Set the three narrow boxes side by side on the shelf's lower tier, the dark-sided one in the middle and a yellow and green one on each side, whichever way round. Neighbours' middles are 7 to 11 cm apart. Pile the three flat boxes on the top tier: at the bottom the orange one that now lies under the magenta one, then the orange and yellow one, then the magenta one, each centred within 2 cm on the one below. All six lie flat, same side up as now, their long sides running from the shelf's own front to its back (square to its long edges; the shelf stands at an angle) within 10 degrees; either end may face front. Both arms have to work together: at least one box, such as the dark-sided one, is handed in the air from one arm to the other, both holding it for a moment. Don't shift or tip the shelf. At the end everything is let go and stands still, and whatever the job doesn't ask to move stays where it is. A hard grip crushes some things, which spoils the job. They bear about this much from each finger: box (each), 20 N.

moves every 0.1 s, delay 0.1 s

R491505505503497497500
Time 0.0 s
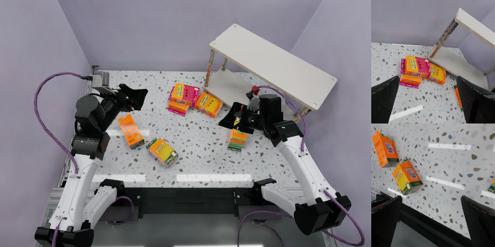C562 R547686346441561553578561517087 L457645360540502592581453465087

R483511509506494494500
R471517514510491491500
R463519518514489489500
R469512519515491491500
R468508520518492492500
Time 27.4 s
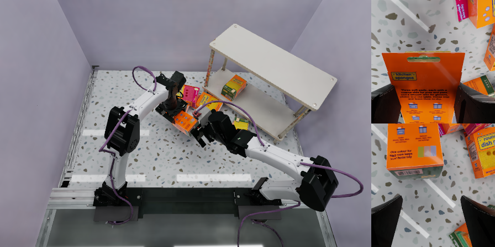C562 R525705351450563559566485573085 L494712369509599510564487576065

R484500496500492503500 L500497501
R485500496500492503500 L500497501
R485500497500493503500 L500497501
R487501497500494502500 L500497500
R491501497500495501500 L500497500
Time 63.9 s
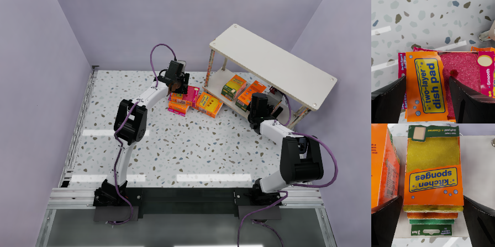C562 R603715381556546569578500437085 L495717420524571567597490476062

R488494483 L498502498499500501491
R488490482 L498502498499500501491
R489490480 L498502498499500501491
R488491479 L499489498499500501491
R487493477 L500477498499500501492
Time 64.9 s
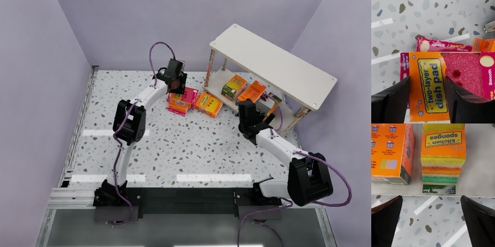C562 R588708369552544573580504441085 L492715415521576561597492477051

R473500495511498515500 L492465473507506496500
R469500497513497518500 L493466473508507495500
R468499500514496521500 L494469477510507494500
R464495505516494524500 L495472481511508494500
R460494506516493525500 L493477482511507493500
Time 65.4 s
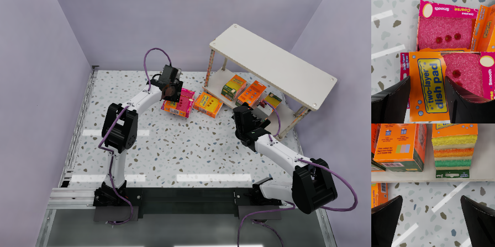C562 R578709367542543580579526445085 L486715401522579558596493472051

R459493505516492526500 L490481483510507493500
R457491504515491527500 L486487482509506494500
R457489502515491527500 L484492481509506495500
R457487500514490528500 L483497479508506496500
R457485499513490528500 L482502477508506496500
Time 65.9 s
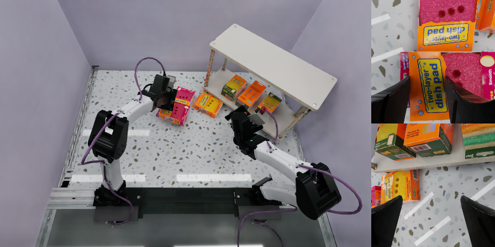C562 R565709367524538589572554457085 L479717390527576559594491468051

R458485497512489528500 L484507480507505496500
R458484495512489528500 L490502488511505494500
R458483493511488528500 L500499501514504492500
R458482491510488528500 L504504507514504493500
R459479490510488529500 L505502509512504494500
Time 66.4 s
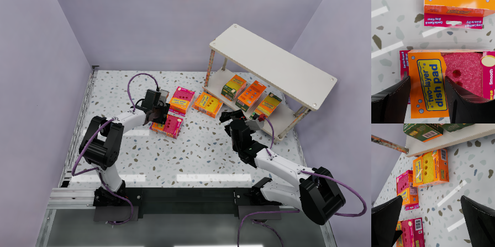C562 R552706365505532595557577471085 L472727380528577557594491466051

R460478488509488529500 L504502508509503496500
R462478485508487529500 L503502505505503497500
R463477484508486529500 L502502503503502498500
R466477483507486527500 L501503502502502499500
R469478484506487525500 L501502502502502499500
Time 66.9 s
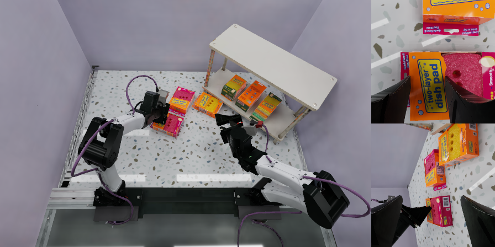C562 R540702359486523596534593483085 L473727382531573561593491464051

R473478486505488522500 L501502501
R480481490504491516500 L501503500
R483483490503492513500 L500503499
R484485490503492512500 L500503499
R485487489503492511500 L500503498
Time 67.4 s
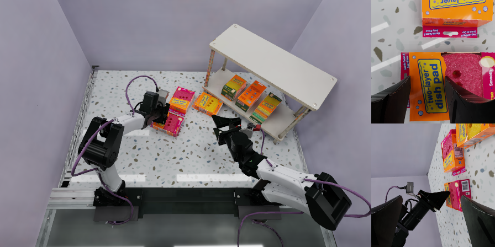C562 R534698356475517595518598487085 L473727383533571563592490463051

R486489490502492510500 L500503498
R486488490502492510500 L500503498
R486487490503492510500 L499503498
R487488491503492509500 L500503498
R489490493502493507500 L499503498
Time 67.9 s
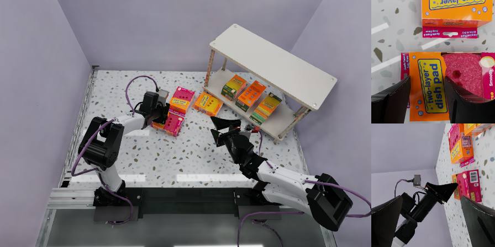C562 R532697353470514594510599488085 L473727383533571563592490462051

R491490495502494505500 L499503498
R492491496502495504500 L499503498
R493491496502496503500 L499503498
R493492496502496503500 L499503498
R494493497502496503500 L499503497
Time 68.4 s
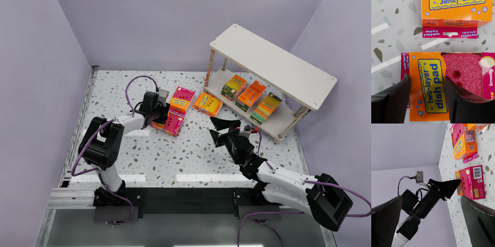C562 R531695352468513594507599489085 L473727383533571563592490462051

R496495498502497502500 L499503497
R498497499 L499503497
L499503497
L499503497
R501502500 L499503497
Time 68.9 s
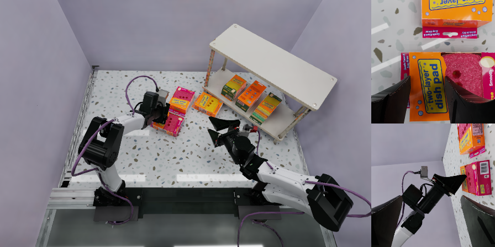C562 R529694352464510593505599491085 L473727383533570563592490462051

R501502501 L499503497
R501501501 L499503497
L499503497
L499503497
L499503497
L499503497
L499503497
L499503497
L499499498499500500526
L499496498499500500526
L501481498498499500521
L503465499497498499500
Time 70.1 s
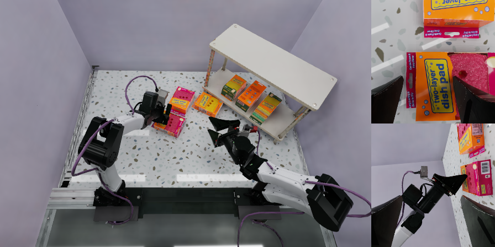C562 R529694352464510593505599491085 L473727383533571563592491463076

L508463505493493496500
L512463513491487493500
L517465520492481490500
L517475522490478489500
L516485518487476490500
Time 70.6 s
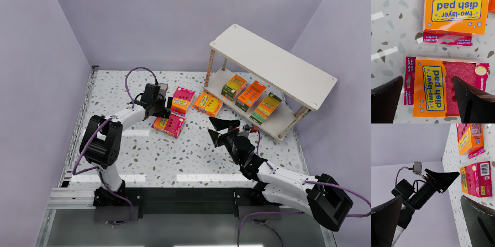C562 R529694352465510593505599491085 L475721387529576558595483474076

L517485517487475490500
L519482518489474490500
L519479518490473490500
L518479518491472491500
L517480518491472492500
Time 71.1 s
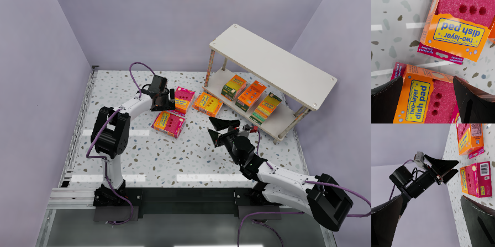C562 R529694352465510593505599491085 L480723392522584550596473503076

L516482517491472492500
L515482516492471493500
L514483515492471493500
L514483514493471494500
L513483513493470495500
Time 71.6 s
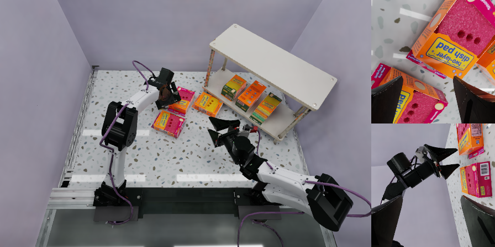C562 R529694352465510593505599491085 L485723398514589544589469534076

L512484513494470495500
L511485512494470496500
L510486510495470496500
L508487509495469497500
L507487507496470498500
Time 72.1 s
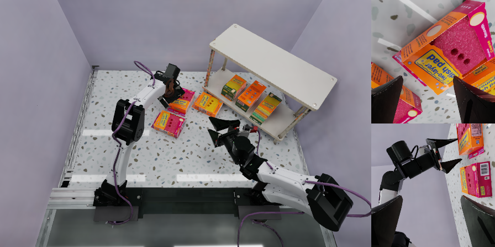C562 R529694352465510593505599491085 L489725402506593537573471562076

L505485506498476499500
L504485505498476499500
L503486505499476500500
L503484506500479500500
L502487504500477500500
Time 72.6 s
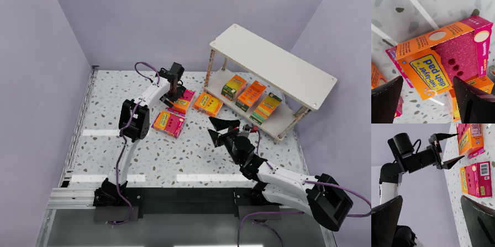C562 R529694352465510593505599491085 L492726404498595532555474579076

L502488502499475501500
L501486502501479501500
L501485502502485501500
L498484499502490502500
L498482500503493501500
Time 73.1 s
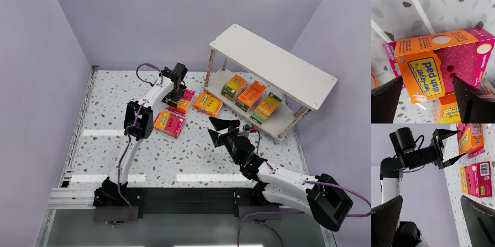C562 R529694352465510593505599491085 L493728404493596528541477588076

L499482502504494501500
L500481503504495501500
L500482502504497501500
L501483502504498500500
L500489501
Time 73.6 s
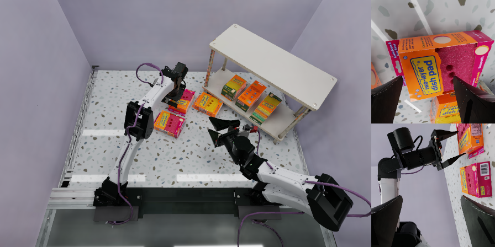C562 R529694352465510593506599491085 L493726404491595529537476590076

L500490501
L499491500
L500491500
L500491500
L500494500
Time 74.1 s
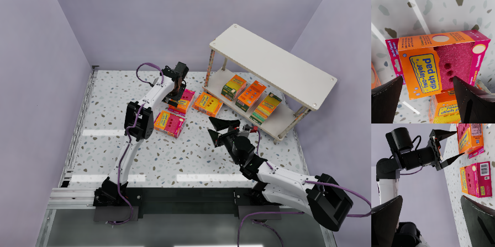C562 R529694352465510593506599491085 L493724404491595531537475590076

hold
L499504499
L499506499
L500504500
L500503500
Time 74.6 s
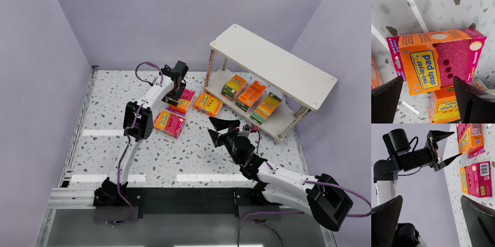C562 R529694352465510593506599491085 L493723404491595531537475590076

L500503501
L500503501
L501503500
L501503500
L501503500
L500503501
L502505499
L503507497
L503507497
L503508497
L506504500
L506502501
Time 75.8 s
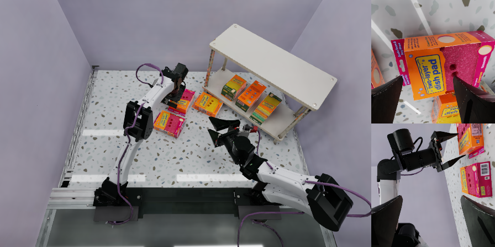C562 R529694352465510593505599491085 L492727402489595528537478590076

L506501502
L506500503503500499500
L505499503503499499500
L505500503503499499500
L504503502
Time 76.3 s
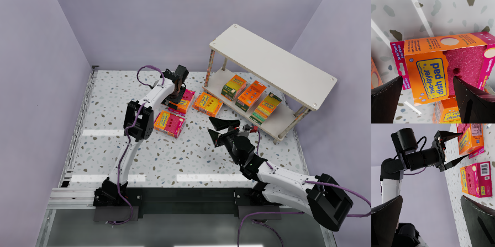C562 R529694352465510593505599491085 L493729402490595529537477590076

L504504501
L503503502
L503503502
L503503502
L503506502
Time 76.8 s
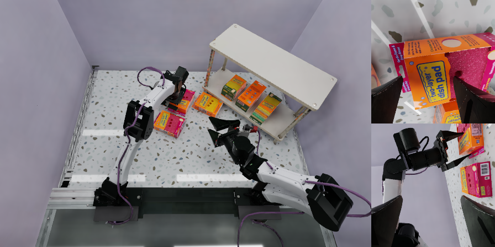C562 R529694352465510593505599491085 L493730402490595529537477590076

L503509502
L503510501
L503513501
L500500500500500500500
hold
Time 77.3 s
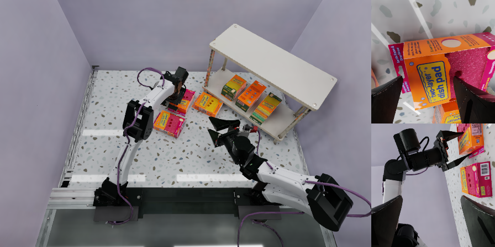C562 R529694352465510593505599491085 L493731403490595530537475589076

hold
hold
R497502499499497499500 L500501500500500500495
R494503499499495499500 L501502501500500500495
R490506498498490498500 L501502501500500500491
R486508497498486497500 L500502499500500500491
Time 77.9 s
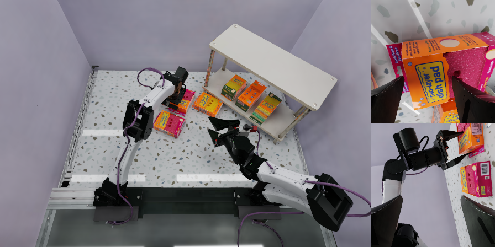C562 R528695352463512592506599490085 L493730403491595531537474589071

R484508496499483497500 L500503499500500500491
R481506493500481498500 L499503499499500500491
R479504490500479499500 L499504498499500501491
R479499489502478500500 L499504497499500501491
R481496489503478501500 L499503498499500500491
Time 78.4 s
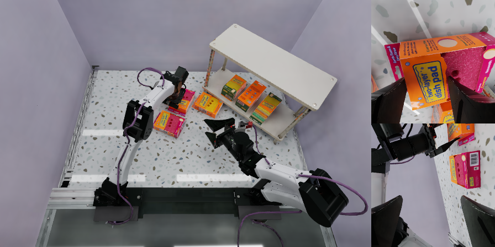C562 R525701351449519584513598486085 L493730403491595531537474589060

R482495488504478502500 L499504498499500500491
R483495487504478502500 L499493498499500501491
R484494486504477503500 L499482497499500501491
R486492486504479503500 L496469490499501500491
R488490486505480503500 L494461483499503500492
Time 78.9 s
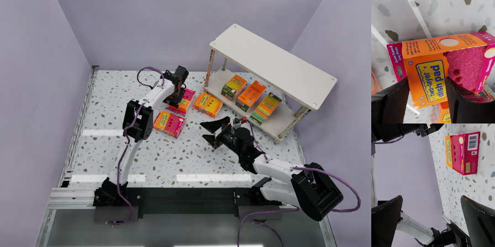C562 R522703348433521571516598486085 L493728402490595530537475589053

R489490486505482503500 L491456476499504500495
R491491486505483503500 L489448470500506499495
R492492487505484503500 L488446466501508498506
R493493487505484503500 L488450463501509497500
R494492489505487503500 L493465473501507498500
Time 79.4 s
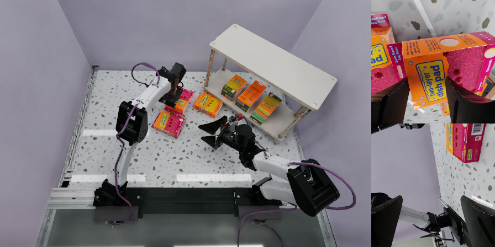C562 R520704345422520559517598488085 L488715392490595528541478588053

R495491489505487504500 L494472472500509498500
R496491488505486504500 L494476469499511498500
R497492488505485504500 L491477460498513498500
R498493486506483504500 L494471458500519496500
R499492483506481504500 L497469457501524495500
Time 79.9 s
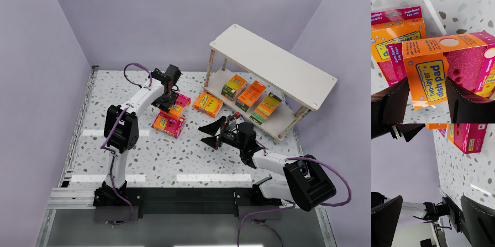C562 R520704343415519549516598490085 L483709379492597524550483585053

R501492480506479505500 L504476463500528494500
R502492479507478506500 L510484471500530494500
R501492482506482505500 L515491479500532494500
R499493485506487504500 L516496482500532494500
R498491488506491503500 L516494484501533493500
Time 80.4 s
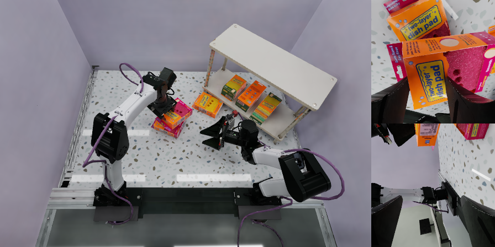C562 R522704339407515535513599493085 L482705368502598521573484567053

R498491491505494503500 L517491486502533492500
R499493493504495502500 L517488487503533492500
R499493494504496502500 L517488487504533491500
R499494495504497501500 L516489487504533491500
R500495497503498501500 L516489488504532490500
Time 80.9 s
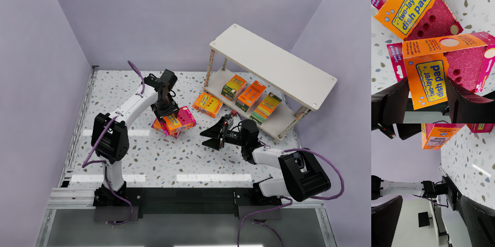C562 R521703337406512531512599497085 L485705364513598516590482539053

R500497498 L516489488505532490500
R500498499 L516489488506532489500
L516489488506533489500
L516488489507533488500
L516487491507533488500
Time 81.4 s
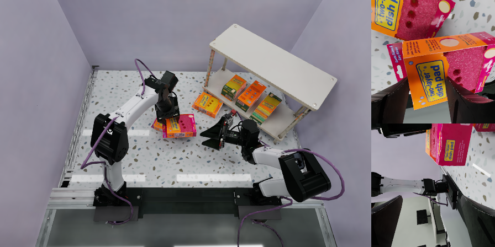C562 R521702337405511530511599499085 L487705360524597510597475507053

L516488491508532487500
L514488493507524489500
L515488493507524488500
L515488492507525488500
L514488494507521489500
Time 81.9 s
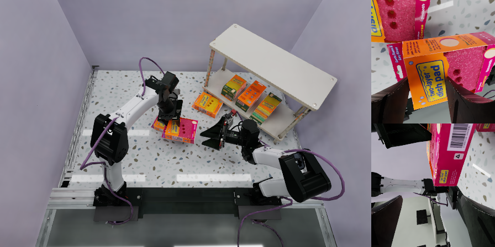C562 R521702337405511530511599499085 L489705358533594506593469480053

L515488493507523488500
L515487493508525487500
L514487494507521488500
L513488496506515489500
L511488497504509491500
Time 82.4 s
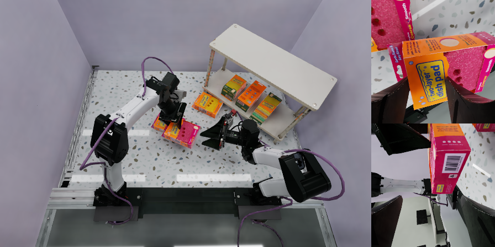C562 R521702337405511530511599499085 L491704357539592502585465460053

L510489498504506492500
L510489499503505492500
L510489499503505492500
L509489499503504493500
L507492499502502495500
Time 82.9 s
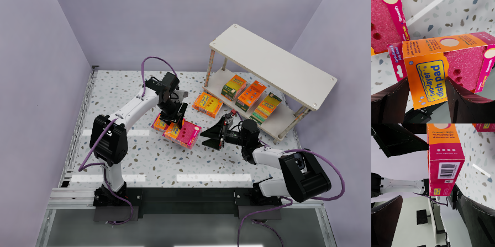C562 R521702337405511530511599499085 L493703357543590502581462455053

L504497499
hold
L500503501
L499502501
L499502501
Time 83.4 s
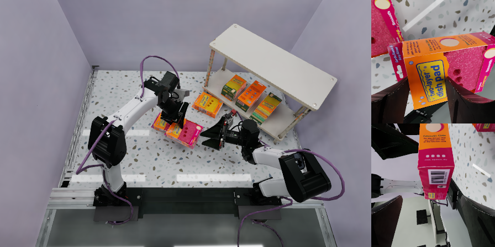C562 R521702337405511530511599499085 L494701356546589502579460454053

L499502501
L499502501
L499502501
L499502501
L499502501
L499502501
L499502501
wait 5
R496503501501500501500
R492506503
R487506506502501501500
R484503508
R483497507503500502500
R485494509504500503500
R486491511504501503500
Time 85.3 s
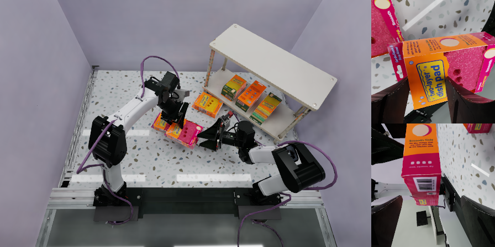C562 R518707337406513530513599497085 L494702356546589502579460454053

R486489512505500504500
R485488511505500504500
R485488511505500504500
R487489509504500503500
R490488507504500503500
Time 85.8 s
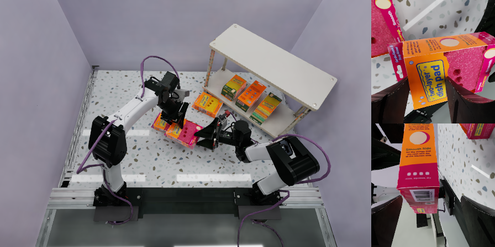C562 R515708340406513531512599497085 L494702356546589502579460454053

R493488506504500503500
R493489506504499503500
R493489505503499503500
R493489505503499503500
R494490504503499503500
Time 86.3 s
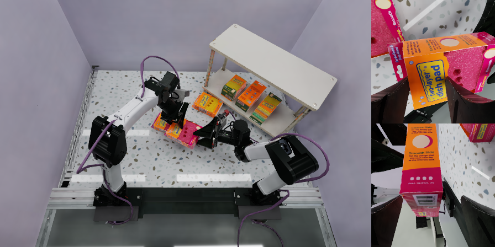C562 R514707341406511532511599499085 L494702356546589502579460454053

R497493502
R499497501
hold
hold
R500501499500500500494
